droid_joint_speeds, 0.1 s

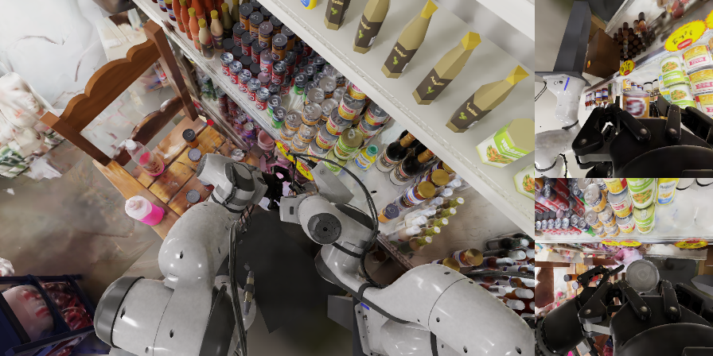R joints 32 -22 15 -157 -28 153 -69, 339 33 358, 46 5 -89, -58 -74 -34, 56. L joints -7 -15 -2 -159 -73 124 134, 346 59 320, 0 -80 -61, 100 1 -1, 76. Camera 72 133 1335, 30 2 -95, 8 -100 0

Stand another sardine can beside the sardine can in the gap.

[0.00, 0.01, 0.00, 0.02, 0.00, 0.00, 0.00, 0.83, 0.00, -0.01, 0.00, 0.00, 0.01, -0.01, -0.01, 0.15]
